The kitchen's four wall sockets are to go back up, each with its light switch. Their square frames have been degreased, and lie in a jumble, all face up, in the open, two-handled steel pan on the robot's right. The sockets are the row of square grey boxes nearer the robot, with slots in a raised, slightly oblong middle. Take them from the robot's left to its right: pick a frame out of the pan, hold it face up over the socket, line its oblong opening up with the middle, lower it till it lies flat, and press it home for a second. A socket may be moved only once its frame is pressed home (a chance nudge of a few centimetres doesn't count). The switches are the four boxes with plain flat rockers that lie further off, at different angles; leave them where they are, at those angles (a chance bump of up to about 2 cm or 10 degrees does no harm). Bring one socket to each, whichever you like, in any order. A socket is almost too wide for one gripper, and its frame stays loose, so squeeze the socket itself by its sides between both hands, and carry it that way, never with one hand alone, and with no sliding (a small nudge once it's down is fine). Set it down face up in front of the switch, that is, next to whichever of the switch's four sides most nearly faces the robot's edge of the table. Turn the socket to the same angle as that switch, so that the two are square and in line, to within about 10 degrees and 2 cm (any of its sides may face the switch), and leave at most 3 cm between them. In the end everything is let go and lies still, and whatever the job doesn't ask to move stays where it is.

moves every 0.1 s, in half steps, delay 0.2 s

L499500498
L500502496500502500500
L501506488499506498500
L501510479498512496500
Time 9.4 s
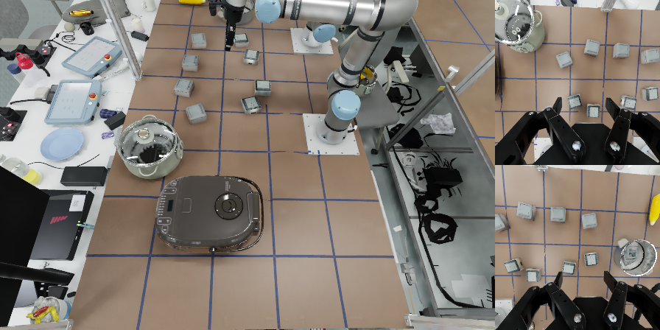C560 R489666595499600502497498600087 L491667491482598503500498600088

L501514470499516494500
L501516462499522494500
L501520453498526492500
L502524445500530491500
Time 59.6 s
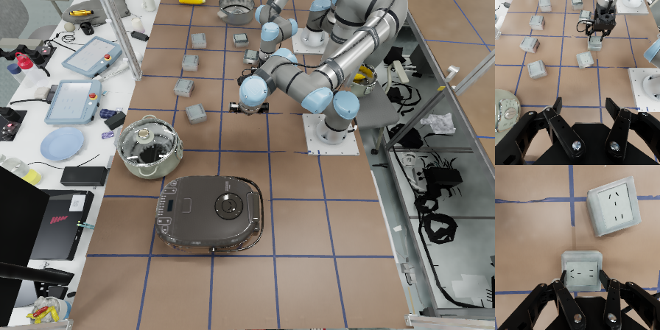C560 R537745517500600500400500503072 L513692424500587549600500500088

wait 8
R500472513502498499500
R497444526
R493422548500482500500
R484406563498470501500
R481406579498458501500
R482410589498450501500
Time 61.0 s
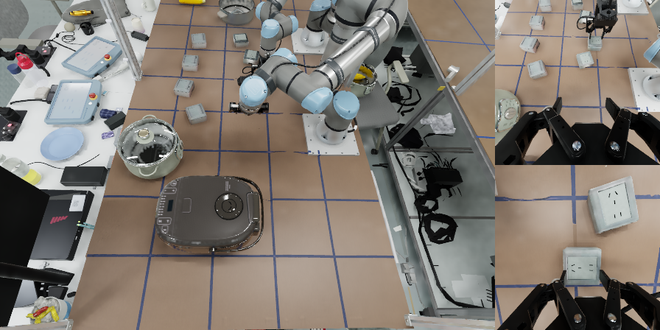C560 R537741520500600500400500500072 L513692424500587549600500500088

R486432571500460500500
R490452552500472500500
R494472529500484500500
R496484515500492500500
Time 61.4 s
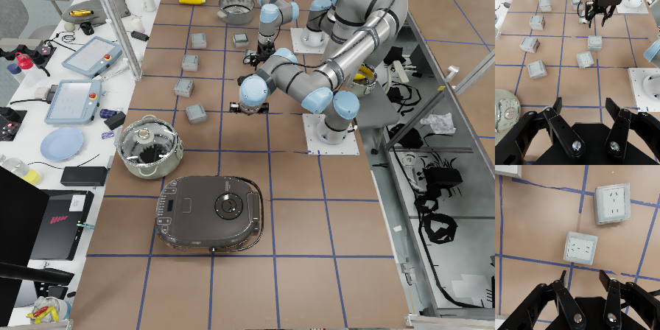C560 R535731530500600500402500483072 L513692424500587549600500500088

R497492508
R497494504
R499496503
hold
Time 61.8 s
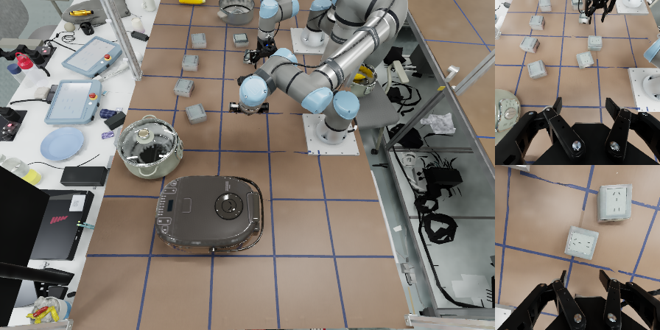C560 R534728532500600500403500478072 L513692424500587549600500500088

hold
hold
hold
hold
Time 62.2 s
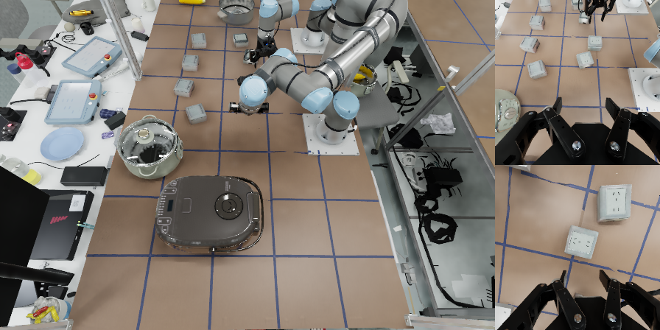C560 R534728533500600500403500477072 L513692424500587549600500500088

R493502504
R472500520500506500500
R440500550500512500500
R400498587500520500500
R363496630500528500500
R334494675500536500500
R363494648500530500500
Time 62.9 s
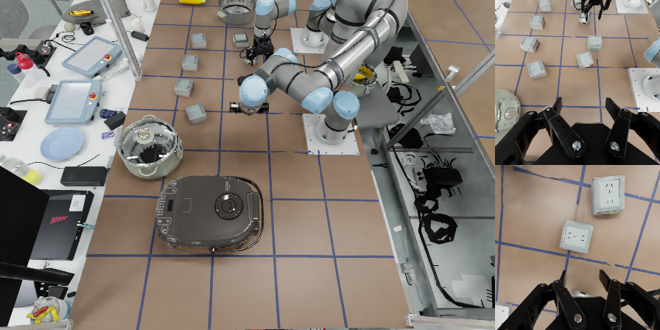C560 R528728538500600500402500482072 L513692424500587549600500500088

R352494684500534500500
R347492724500540500500
R379494689500532500500
R373492736500538500500
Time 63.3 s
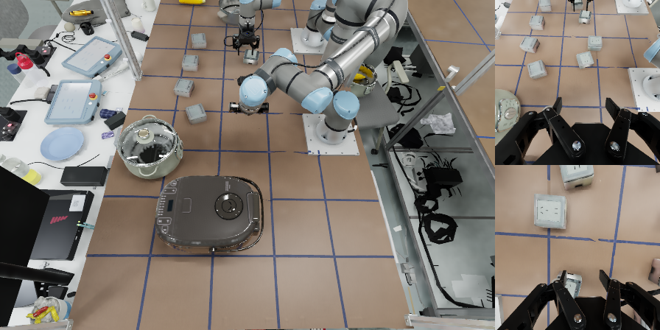C560 R510727557500600500400500496072 L513692424500587549600500500088

R410494680500528500500
R406494734500536500500
R409492786500544500500
R429494740500536500500
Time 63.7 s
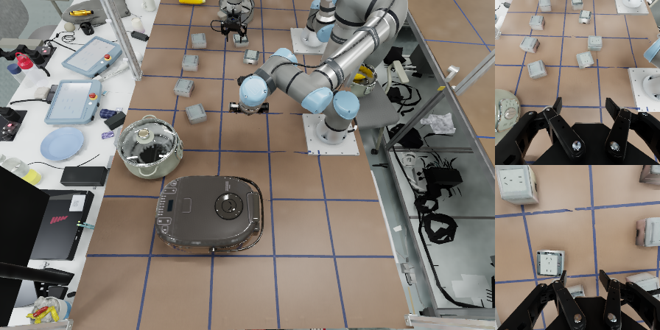C560 R495726582500600500401500511072 L513692424500587549600500500088

R441492788500542500500
R463494714500530500500
R476492759500536500500
R495490797500542500500
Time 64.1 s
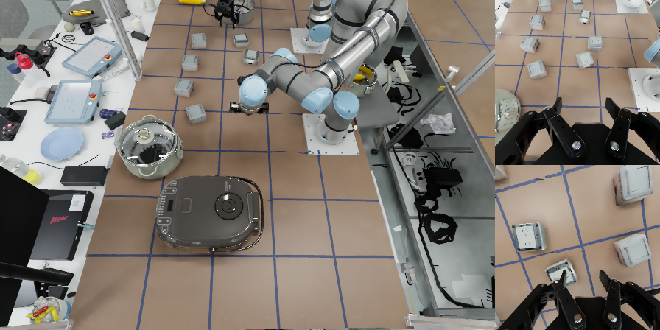C560 R486725613500600500404500527072 L513692424500587549600500500088

R501492747500534500500
R522490775500538500500
R521494701500528500500
R540492726500532500500
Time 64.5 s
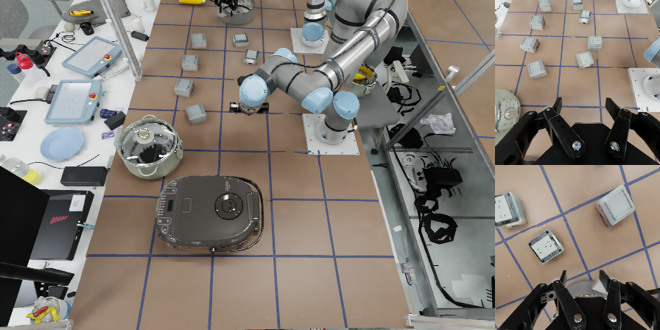C560 R484724645500600500409500541072 L513692424500587549600500500088

R557492737500534500500
R574490749500536500500
R562492694500528500500
R567492677500524500500
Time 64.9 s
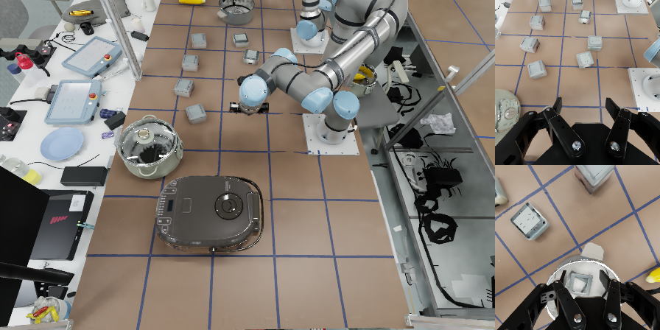C560 R488723672500600500415500553072 L513692424500587549600500500088

R561494646500520500500
R549496614500516500500
R536498578500512500500
R521498548500506500500
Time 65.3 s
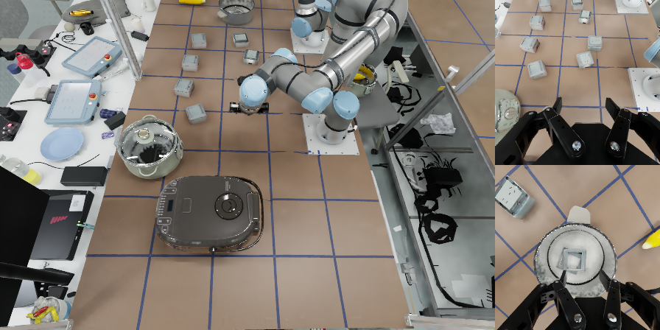C560 R496723694500600500422500563072 L513692424500587549600500500088

R511500526
R504500513
R502500508
hold
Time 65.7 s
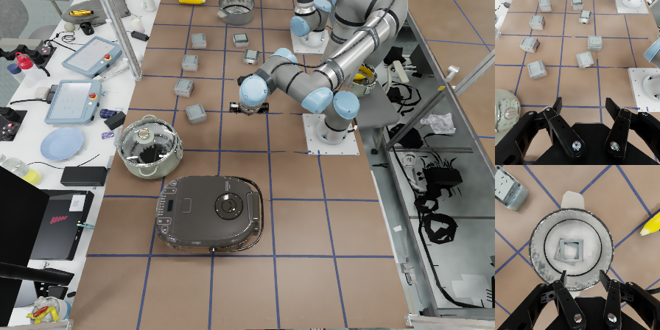C560 R499722702500600500424500566072 L513692424500587549600500500088

hold
hold
hold
hold
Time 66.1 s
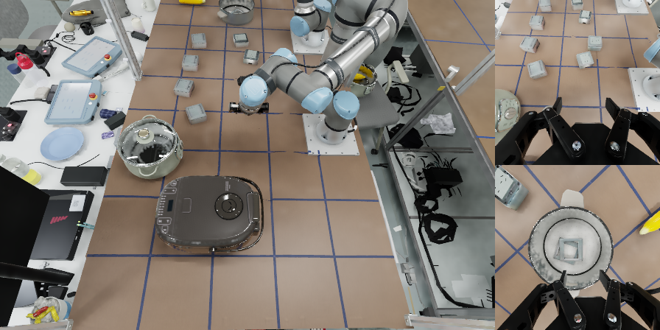C560 R500722702500600500424500566072 L513692424500587549600500500088

hold
R493528495
R482590486
R474648475
R475664468
R482632473
R490588480
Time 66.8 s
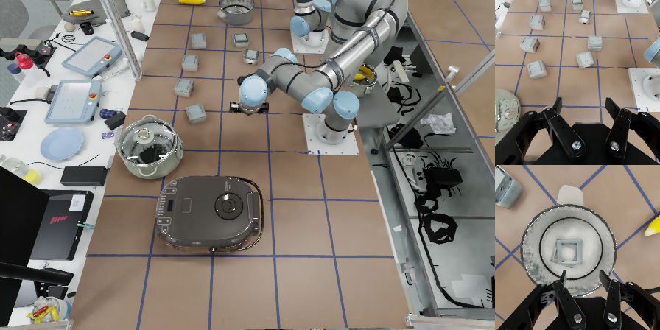C560 R498731702500600500424500565072 L513692424500587549600500500088

R496550487
R498524492
R500510496
hold
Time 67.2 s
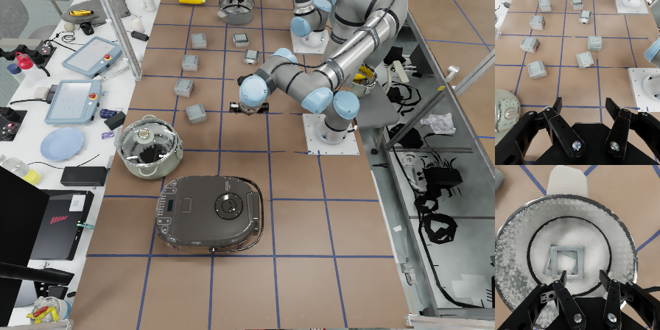C560 R496744699500600500424500565072 L513692424500587549600500500088

R501494502
R501492502
R501492502
R501492502
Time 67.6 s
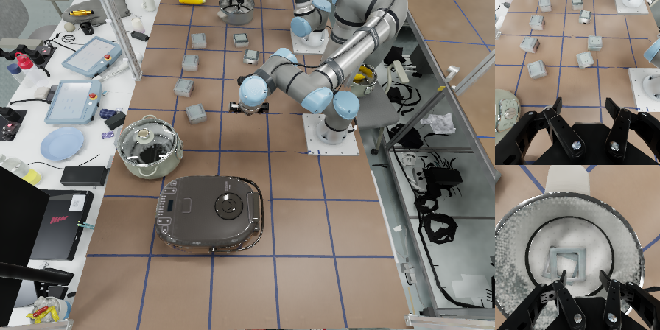C560 R496746698500600500424500565072 L513692424500587549600500500088

R499492503
R499494503
R499496503
hold
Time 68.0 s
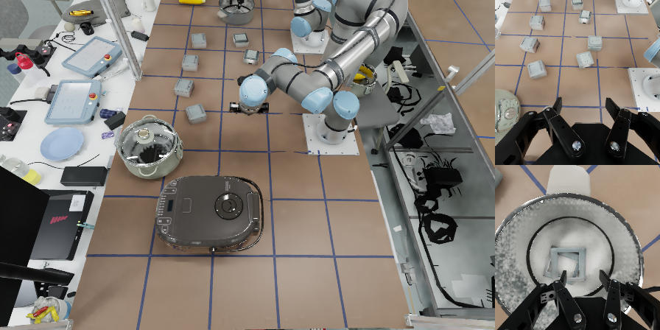C560 R496745698500600500424500565072 L513692424500587549600500500088

hold
hold
hold
R500506500500502500460
R500510500500502500460
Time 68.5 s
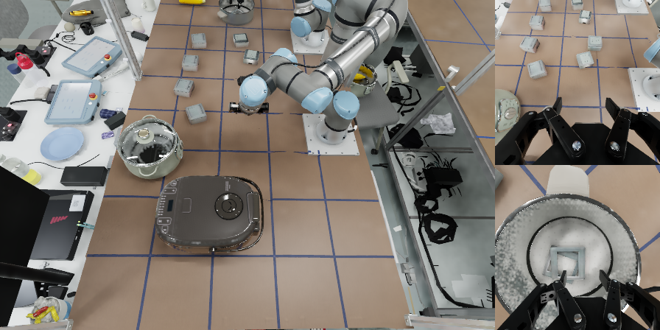C560 R496744699500600500424500565072 L513692424500587549600500500088

R500514500500502500460
R502518499
R503518496499500498466
R503518496499500498481
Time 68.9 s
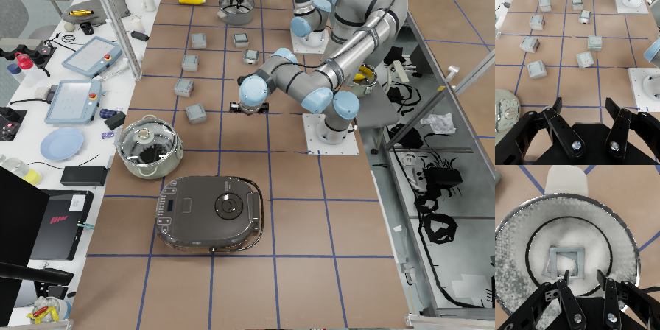C560 R496745699499600500425499566054 L513692424500587549600500500088

R503516496
R501514497
R501514497
R501512497
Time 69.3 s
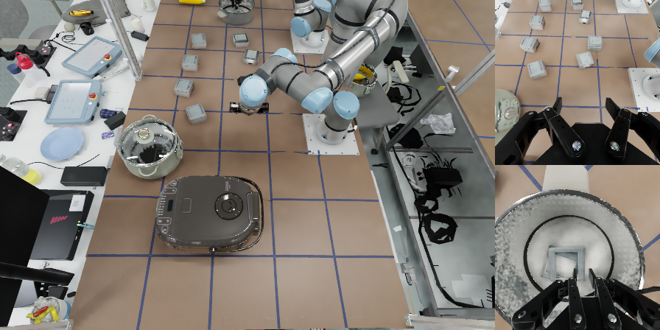C560 R496746699500600500425500566029 L513692424500587549600500500088

R501512497
R501512497
R503512496
R503512496
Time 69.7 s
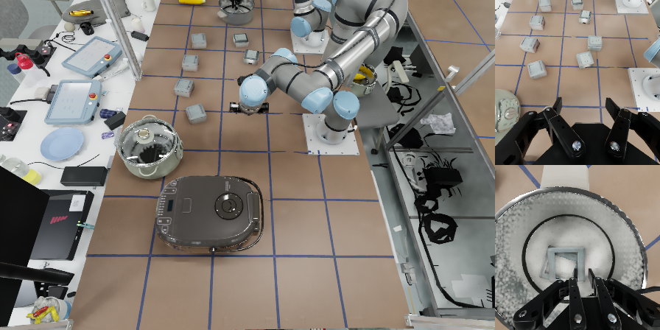C560 R496747699500600500425500566028 L513692424500587549600500500088

R503514496
R501514497
R501514497
R501512497
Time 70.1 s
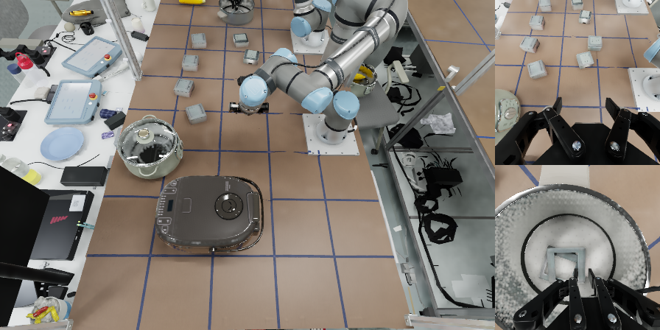C560 R496748699500600500425500566028 L513692424500587549600500500088

R503510496
R503508496
R503506496
R501506497
